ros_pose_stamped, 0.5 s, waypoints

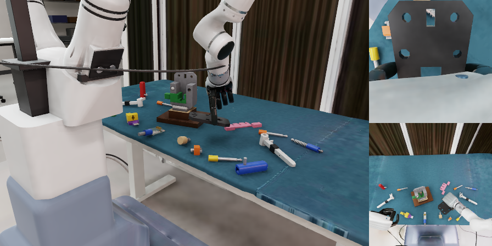R 370 -157 80, -22 7 -97, 78 62 -13, 91, tips -14 76 140, -24 152 149, -24 69 86, -40 74 73, -55 78 62. L 285 161 345, 52 -32 -79, -68 -71 -16, 29, tips -12 94 121, 3 122 150, 10 72 83, 28 75 80, 45 79 71. Camera -314 -648 377, 70 63 -35, 67 -74 0
right_pose: {position: {x: 0.3699, y: -0.1573, z: 0.0799}, orientation: {x: -0.438, y: -0.892, z: 0.016, w: 0.113}}
right_gripper: {position: 0.0909}
right_thumb: {thumb_x: -0.0143, thumb_y: 0.0756, thumb_z: 0.1402}
right_index: {index_x: -0.0241, index_y: 0.1519, index_z: 0.1490}
right_middle: {middle_x: -0.0239, middle_y: 0.0688, middle_z: 0.0860}
right_ring: {ring_x: -0.0395, ring_y: 0.0744, ring_z: 0.0734}
right_little: {little_x: -0.0553, little_y: 0.0775, little_z: 0.0620}
left_pose: {position: {x: 0.2853, y: 0.1613, z: 0.3452}, orientation: {x: 0.870, y: -0.375, z: 0.318, w: 0.044}}
left_gripper: {position: 0.0291}
left_thumb: {thumb_x: -0.0123, thumb_y: 0.0944, thumb_z: 0.1209}
left_index: {index_x: 0.0030, index_y: 0.1218, index_z: 0.1502}
left_middle: {middle_x: 0.0102, middle_y: 0.0724, middle_z: 0.0832}
left_ring: {ring_x: 0.0284, ring_y: 0.0752, ring_z: 0.0799}
left_little: {little_x: 0.0450, little_y: 0.0795, little_z: 0.0707}

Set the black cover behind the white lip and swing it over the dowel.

right_pose: {position: {x: 0.3566, y: -0.0966, z: 0.1313}, orientation: {x: -0.318, y: -0.912, z: 0.049, w: 0.254}}
right_gripper: {position: 0.0462}
right_index: {index_x: -0.0241, index_y: 0.1517, index_z: 0.1490}
left_pose: {position: {x: 0.2856, y: 0.1506, z: 0.3392}, orientation: {x: 0.881, y: -0.352, z: 0.312, w: 0.054}}
left_gripper: {position: 0.0478}
left_thumb: {thumb_x: -0.0121, thumb_y: 0.0930, thumb_z: 0.1230}
left_index: {index_x: 0.0030, index_y: 0.1246, index_z: 0.1508}
